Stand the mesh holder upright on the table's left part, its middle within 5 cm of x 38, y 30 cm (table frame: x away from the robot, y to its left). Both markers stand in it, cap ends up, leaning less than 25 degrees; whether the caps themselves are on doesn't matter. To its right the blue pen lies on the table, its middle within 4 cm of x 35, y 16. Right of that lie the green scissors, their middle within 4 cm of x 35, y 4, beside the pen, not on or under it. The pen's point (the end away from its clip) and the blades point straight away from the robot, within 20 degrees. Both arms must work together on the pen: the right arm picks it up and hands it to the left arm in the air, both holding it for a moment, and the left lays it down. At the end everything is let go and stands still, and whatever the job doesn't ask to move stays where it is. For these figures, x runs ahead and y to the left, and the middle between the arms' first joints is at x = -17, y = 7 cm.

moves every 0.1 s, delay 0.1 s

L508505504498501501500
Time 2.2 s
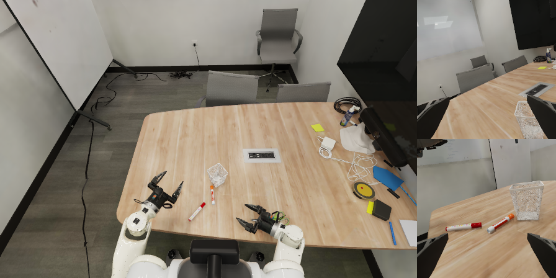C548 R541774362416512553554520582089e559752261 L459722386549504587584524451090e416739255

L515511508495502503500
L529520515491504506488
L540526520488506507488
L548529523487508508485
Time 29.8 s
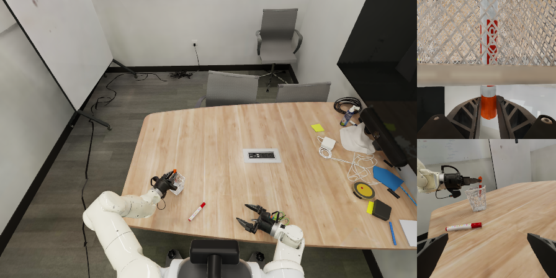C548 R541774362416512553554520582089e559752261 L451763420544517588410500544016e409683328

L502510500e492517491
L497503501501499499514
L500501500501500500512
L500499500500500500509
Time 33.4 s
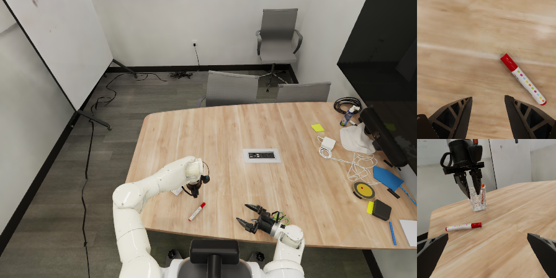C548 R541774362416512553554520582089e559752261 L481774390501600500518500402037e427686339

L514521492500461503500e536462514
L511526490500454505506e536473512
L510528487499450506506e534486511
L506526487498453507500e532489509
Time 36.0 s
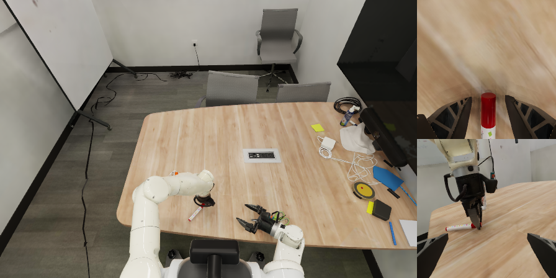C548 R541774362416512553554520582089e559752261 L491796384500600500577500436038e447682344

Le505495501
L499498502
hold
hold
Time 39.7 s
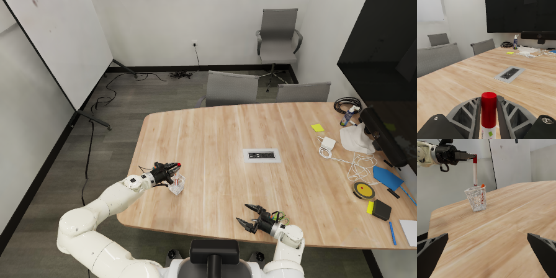C548 R541774362416512553554520582089e559752261 L461738413574525562563506423016e394678310

L498538500
L498551500
L498552499
L497545500e510526511
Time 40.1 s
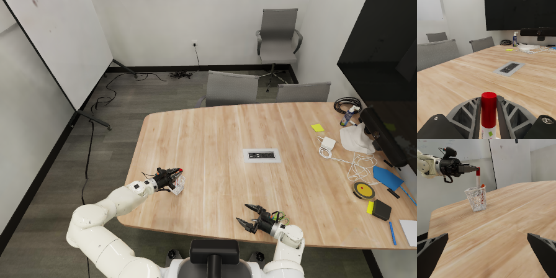C548 R541774362416512553554520582089e559752261 L462753413574524562563506423016e398684316

L498532500e507522506
L499522500
L499514501
L499511500
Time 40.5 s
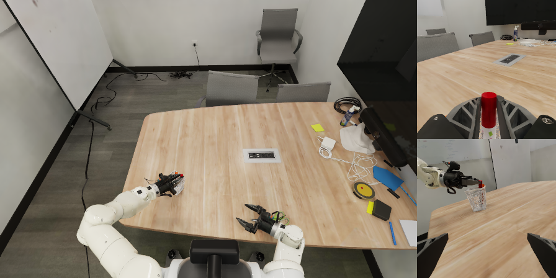C548 R541774362416512553554520582089e559752261 L461765413574525562563505423016e401691319

L499505501500499500514
L499501500500500500512
L499500500500500500508
hold
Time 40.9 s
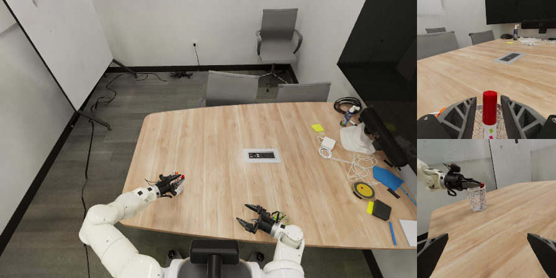C548 R541774362416512553554520582089e559752261 L461767413574525562563505423027e402693320

hold
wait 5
R507502498498503497500 L495496497
R513504497496505494500 L492492493
R525507493492509490486e518493473 L486485487
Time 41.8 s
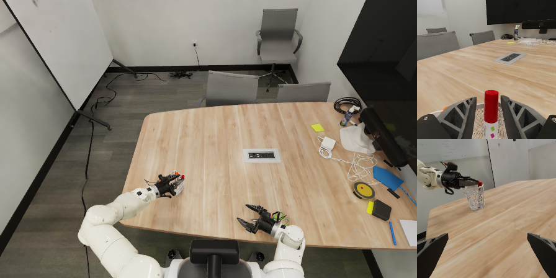C548 R543774362418516554557520580089e560751258 L460767412574525563564505423027e401692318

R534509491490513486486e522490466 L483480482
R538512485487514482481 L483473484
R542512485486516480487 L488469487
R545510487487517480481 L492474491
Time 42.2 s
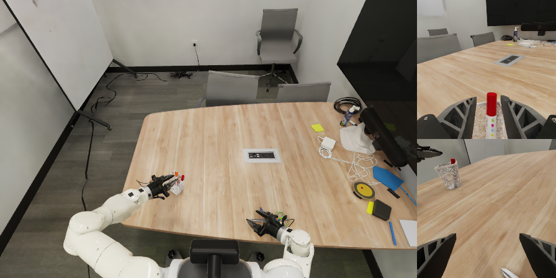C548 R557779358436543564576519563068e564748247 L453758407574526563564505423027e394687310

R545510487487517480487 L495482494
R541509488488515482484 L499492496
R537507489489514484489 L501497498
R527505492492510488490
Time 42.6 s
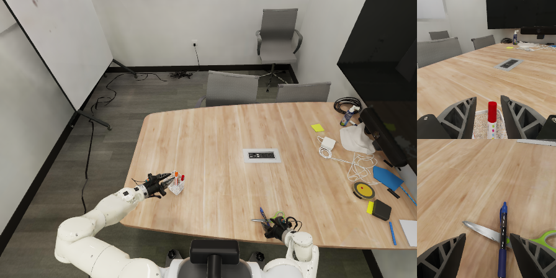C548 R576784352468569564592507539046e565745240 L451751405574525563564505423027e391684305

R517503494495506492495
R508502497497503496500
hold
hold
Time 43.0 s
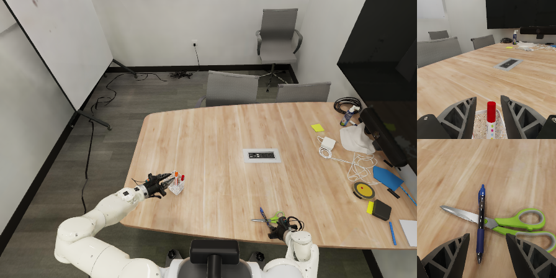C548 R582785350480577561595500531039e566744239 L451751405574525563564505423027e391684305

hold
R497506502500501500495
R494512504500502500495
R492518505500502501495
R493520506
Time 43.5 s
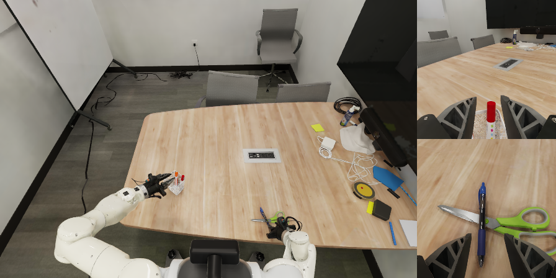C548 R581788351482577562596500529034e564745240 L451751405574525563564505423027e391684305

R495518505
R497514504e490504506
R498510503e490503505
R499507503
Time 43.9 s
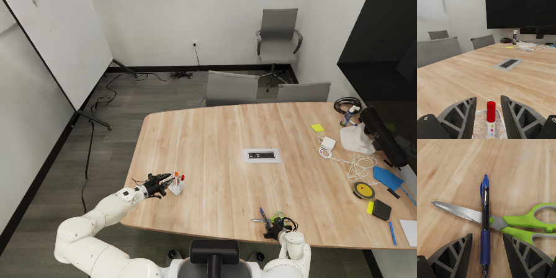C548 R579795353481577562596500529032e561746242 L451751405574525563564505423027e391684305

R501503502
hold
hold
hold
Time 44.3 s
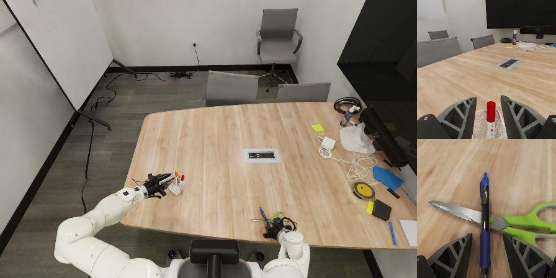C548 R579796353481577562596500528032e560747243 L451751405574525563564505423027e391684305

R500500500500501500468
R500500500500501500468
R500500500500500500483
R500500500500500500491
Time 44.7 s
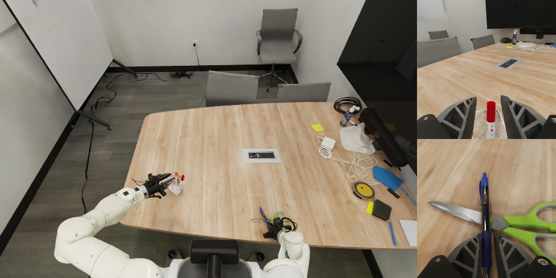C548 R579796353482577562596500528010e560747243 L451751405574525563564505423027e391684305

R500500500500500500491
R500500500500500500491
R500491500 L506500499499502502500
R500483500 L512501498499504503500
R493472506500494499491 L524499496498507505500
R485465511500488499491 L533501493496510508500
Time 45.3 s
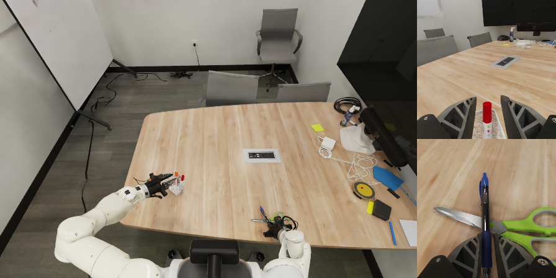C548 R579791353480577561596501529010e562747244 L454752403575529559560506420027e391683306

R472467522502479499491 L543498493496513510500
R463475528501472500491e539502542 L548499491495515511500
R461479529500470500491e540498552 L552498490494516512500e512493521
R463479530501471499491 L552499490494516513500e515494524
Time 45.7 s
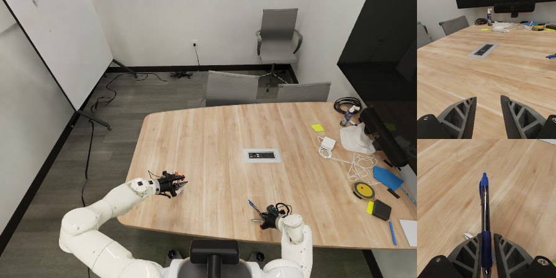C548 R566779362462577551581501559010e577747255 L471753399579546541542508410027e395679312

R462479529501470499491 L554497491495516511505
R462479529500470500491 L554498491495516512505
R463478530500470500491e525474569 L551498492495516512505
R462478530501471500491e518468570 L551498492495516512500
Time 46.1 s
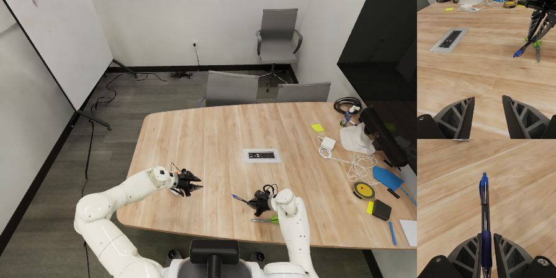C548 R550771374443576530547501588010e589742280 L492754393575564518519506402032e405675323

R468481527501474498491 L544499494496513511500e534497528
R468482524500476499491 L538498495497512509500e531500523
R475486519500482500491 L528499496497508505500
R483490514500488500491e499475532 L520499498498505503500
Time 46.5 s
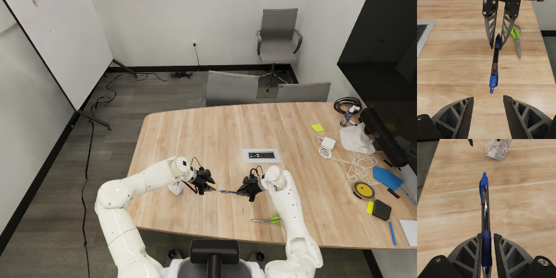C548 R537763385436576508511500599010e592731305 L508754389566575501499501400034e418672334

R493496506500494499491 L510500500
R500499502 L505500500
hold
hold
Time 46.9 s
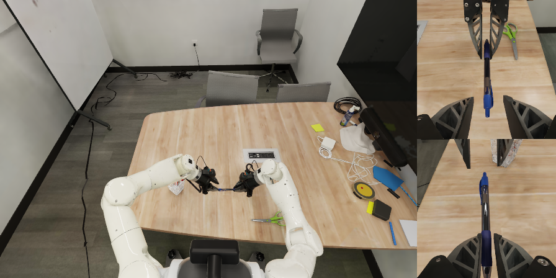C548 R534761388436577503504500600010e592726311 L512754388564577498496500400034e422672336

hold
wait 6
L506506501
L512512501
L514514501500499500500
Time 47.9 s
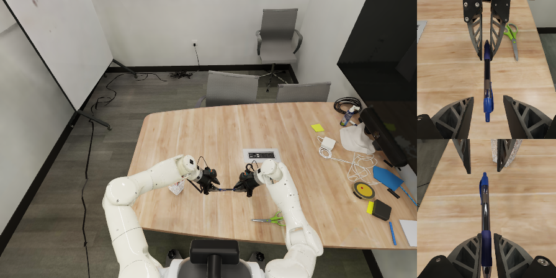C548 R534761388436577502503500600010e592726311 L514755388564576498496500400034e424673337

L513513501
L510510501501499499500
L507507501
L503503500500500500465
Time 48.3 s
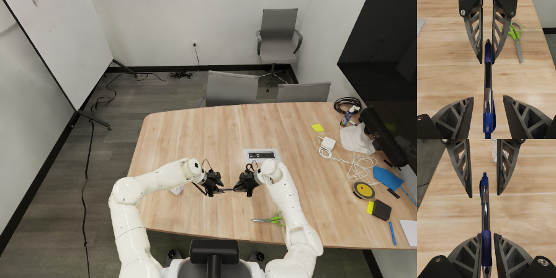C548 R534761388436577502503500600010e592726311 L519760388565576499498501400034e427676339

L501500500500500500465
L500499501500500500481
L500499500500500500490
L500499500500500500490
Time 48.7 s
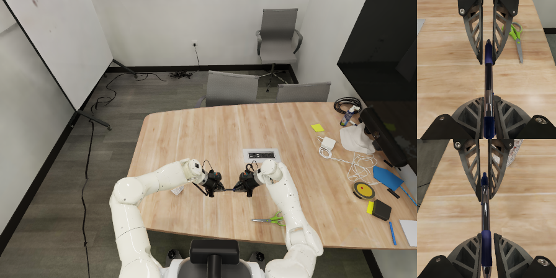C548 R534761388436577502503500600010e592726311 L519761388565576499498501400010e427676339

L500499500500500500490
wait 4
R500501501500500500519
R500501501500500500519
R500500500499500500513
hold
hold
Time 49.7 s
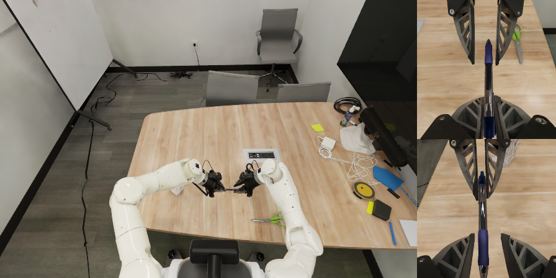C548 R535761388436577503504500600027e592725312 L519761388565576499498500400010e427676339

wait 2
R506493499
R512486499
R524472498501500499500 L496503501500495500490
R531464494501500497500 L492506502500491500490
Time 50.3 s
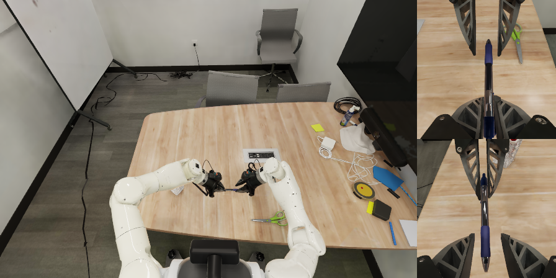C548 R538757387436576501503501600027e596722311 L519761389565576500500501400010e426676338

R542469488501500493510 L487512500499483500490
R547479480501499490510 L483517500499476500490
R549506477501498489511 L480520497499473500490
R547529477500498490507e527481472 L480520497499471499490
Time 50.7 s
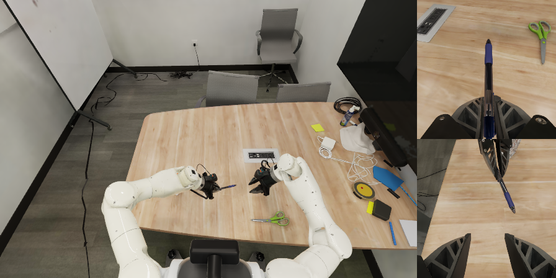C548 R555747380443582502502499600038e610709305 L513765392562576520529502404010e419680335

R544545477499499491509e522485472 L480520496498471499490e480528485
R543547478499499491507 L480520497498471500490e486530487
R539549477499499492509 L481519498498470499490
R539550478499499492506 L482519498499470499490
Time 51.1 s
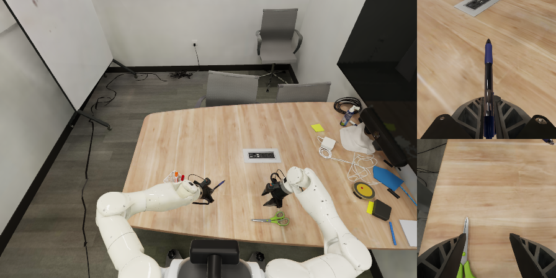C548 R572764371454589501500499600049e618704295 L503773394546576545569501428010e412689330

R537546479499499492507 L481520498499470499490
R534542481499500493505 L482520497499471499490
R525531486499500495505 L482521498499471500490
R518522489499500497500 L481522498499471500490e514531500
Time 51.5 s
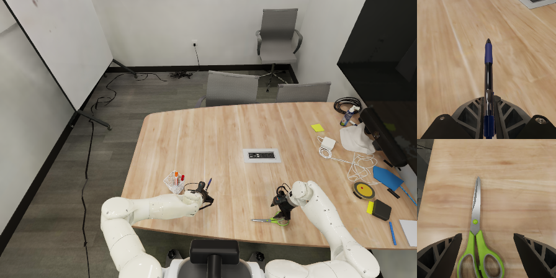C548 R586781364464593500498499600058e620704288 L493781395521576562594500467010e414698329

R509510495 L485526499499478500490e513530498
R504504497 L490531498498484499490
L495526499499492500490
Re501494502 L500521498
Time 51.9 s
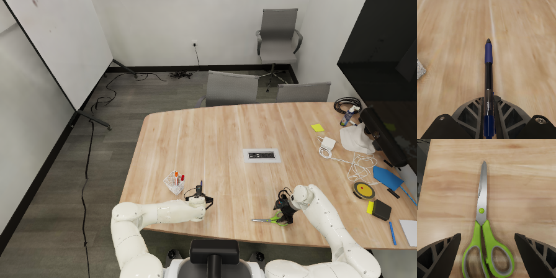C548 R589785362465594500498500600059e620704287 L487791396503576565600500496010e419708329

Re502494502 L501516498
R501499501 L500514497
L500508498499500500516
L501504497499500500516
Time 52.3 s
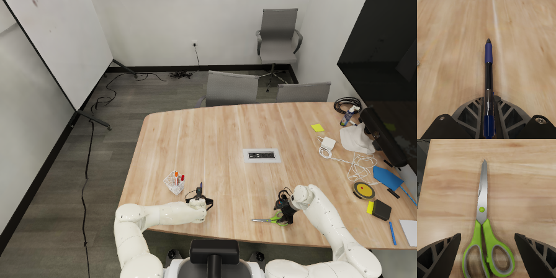C548 R589785362466594500498500600059e621702287 L486796396502576565600500497011e421711329

L502502498500501500512
L502502498
L501502497
L501502497
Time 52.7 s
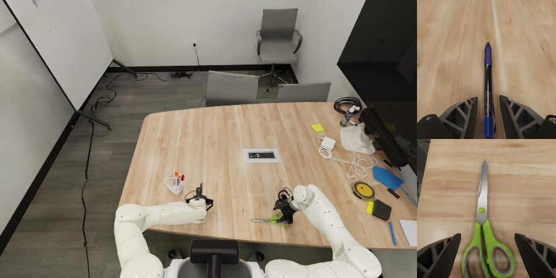C548 R589785362465594500498500600059e621702287 L487796396502576565600500496025e421711329

L501502498
L500501499
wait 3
R499506499 L500492496
R497513499 L500483492
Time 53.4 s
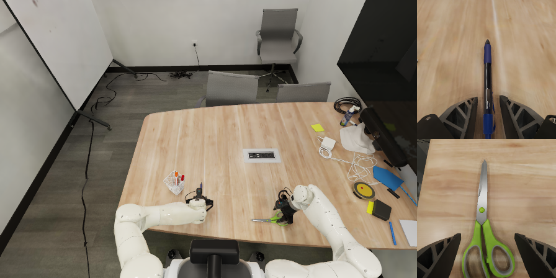C548 R589786362465594500499500600059e620703287 L487796395503577564600500496025e420710329

R495520498499500500494 L496467485
R495523498499500500494 L493456478
R496519498 L488455473
R497515497 L484458470e470487478
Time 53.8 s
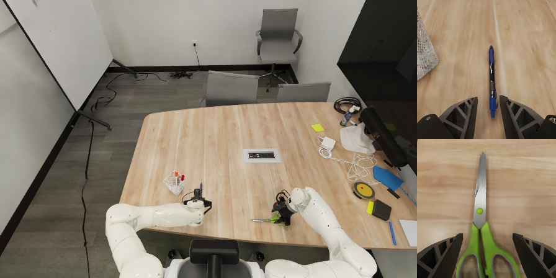C548 R588793362466594500499500600054e619705289 L484783387502577564600500496025e414706326

R498511498 L487469476e477491481
R499509498 L492479483
R499505499 L495489493
R499503498 L498495500
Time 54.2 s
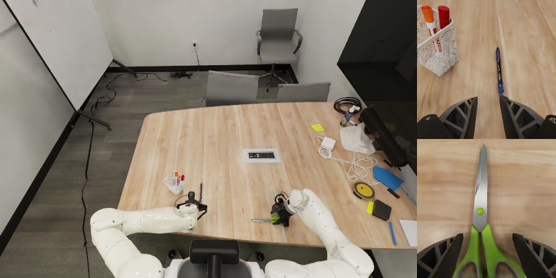C548 R588796362465594500499500600054e618707289 L479773378503577564600500496025e405702320

R499502499 L499497502
R499502499 L499497502
R499501499 L499497502
hold
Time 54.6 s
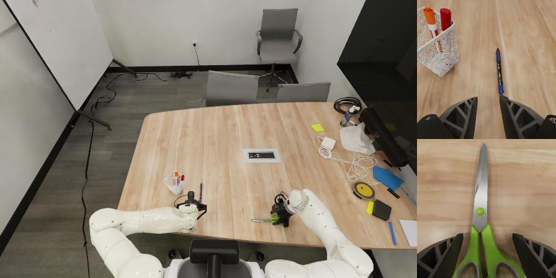C548 R588797362465594500499500600054e618707289 L479772378503577564600500496025e404701320

hold
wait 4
R500500500500500500460
R500500500500500500460
R500500500500500500460
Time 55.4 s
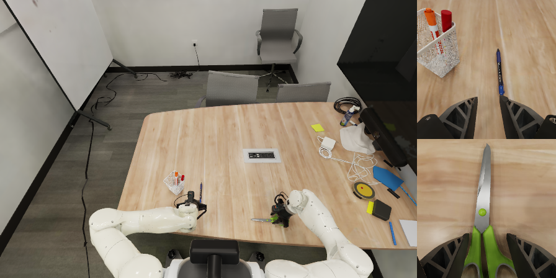C548 R587797361466594499499500600039e618707289 L479772378503576564600500496025e404701320

R500500500500500500462
R500500500500500500463
R500500500500500500463
R500490500
R500480500
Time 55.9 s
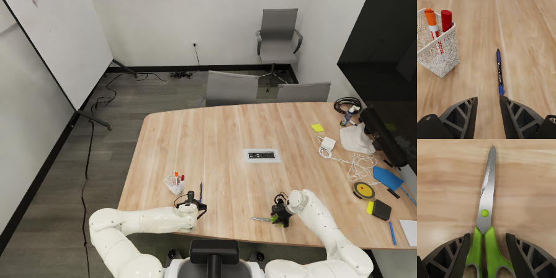C548 R587796361466594499499501600038e619707289 L479772378503576564600500496025e404701320

R488471509505509502490
R474467515508517504490
R462475516510521505490
R455483519512526506490
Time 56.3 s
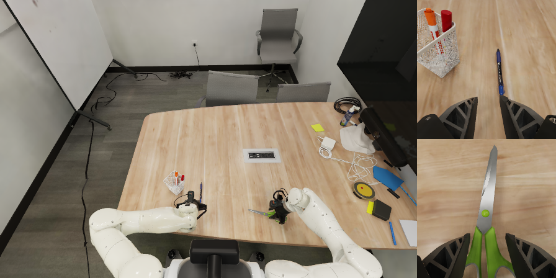C548 R580786366464592513517493598038e621703285 L479772378503576564600500496025e404701320

R451488517511527507490
R452489517511527507490
R447492519507528506490
R445496519503529506490e461566507
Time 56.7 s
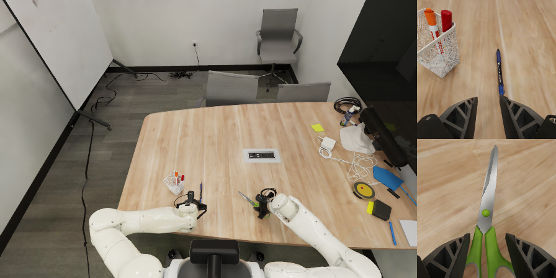C548 R562781376470585543558480579038e619709283 L479772378503576564600500496025e404701320

R441497522500529506490e458551528
R443501522496530507490
R444506527491532503490e445523560
R436511526486536503490e419534559
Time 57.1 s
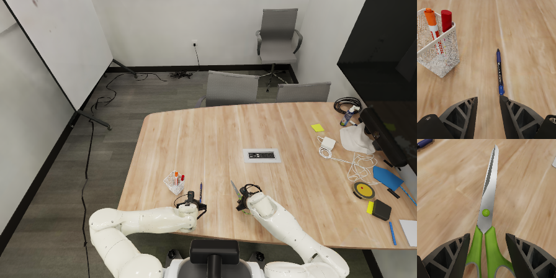C548 R543781385482583553585486552038e604726292 L479772378503576564600500496025e404701320

R430514527482538503490e400532559
R424516526479539504490e389520559
R432521519481533504490e404506550
R446524512485523503490e428493537
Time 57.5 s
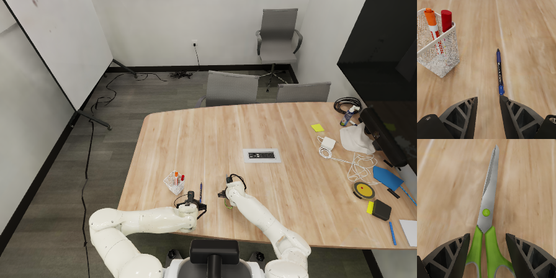C548 R524786395497590543599498512038e581734309 L479772378503576564600500496025e404701320

R478521507494509500490
R501519504499503499490
R502514501
R501511500e505494506
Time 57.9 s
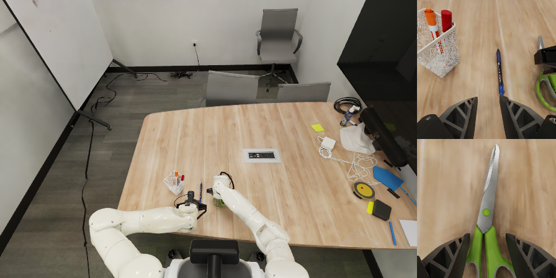C548 R514795398500594535600500498038e565733318 L479772378503576564600500496025e404701320

R501506500500500499514e505493506
R504500502500499499512
R503500501500500500510
R502499501
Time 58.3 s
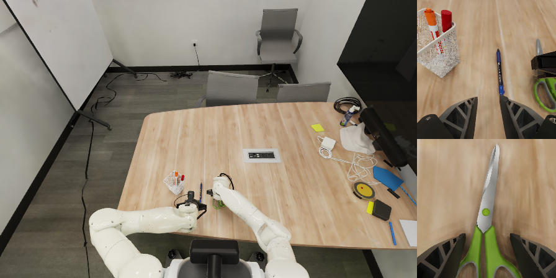C548 R514797398500594534600500499049e566732319 L479772378503576564600500496025e404701320

hold
hold
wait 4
R500491499
R500481497
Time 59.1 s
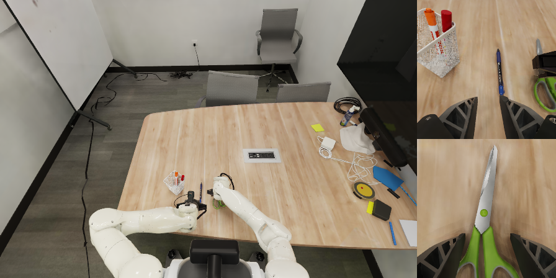C548 R515796398501594534600500498049e567732319 L479772378503576564600500496025e404701320

R506465493
R514454488e527489504
R522454484e536484503
R528456484
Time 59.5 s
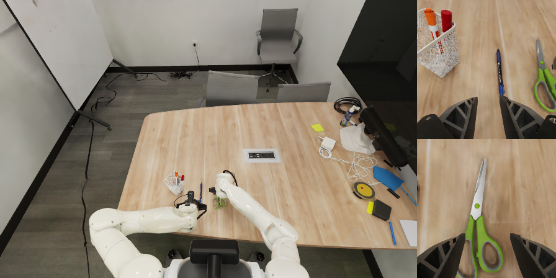C548 R519782393500594534600500498049e574729319 L479772378503576564600500496025e404701320

R521468487
R515476493e528469509
R506489496e514481506
R503496501
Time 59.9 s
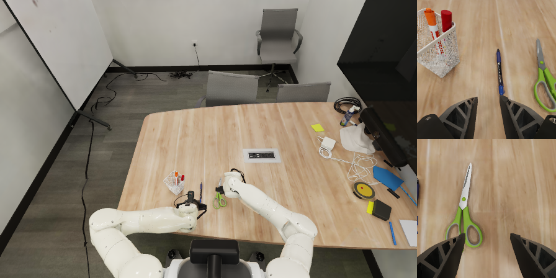C548 R526770388500594534600501498049e588719321 L479772378503576564600500496025e404701320

hold
hold
hold
hold
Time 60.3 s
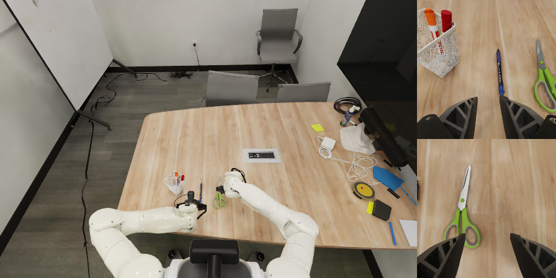C548 R527769388500594535600500498049e589718321 L479772378503576564600500496025e404701320

hold
hold
hold
hold
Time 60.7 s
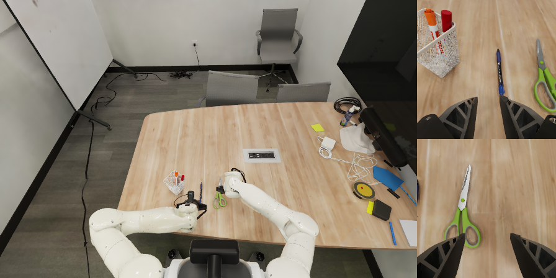C548 R527769388500594535600500498049e589718321 L479772378503576564600500496025e404701320

hold
hold
hold
hold
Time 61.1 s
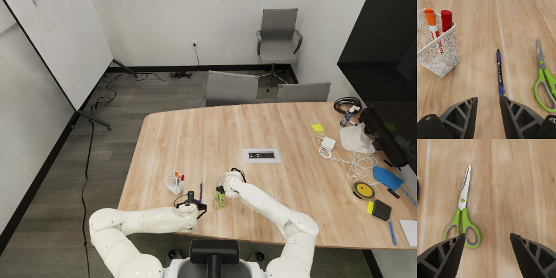C548 R527769388500594535600500498049e589718321 L479772378503576564600500496025e404701320

hold
